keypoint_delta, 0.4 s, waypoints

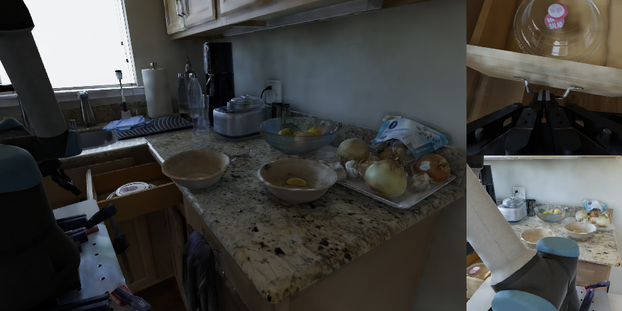R -585 424 803, 34 90 28, 63 0 -78, 1. Camera 350, -1 36 93, 100 4 0

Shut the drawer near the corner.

R514500508503500497497500503
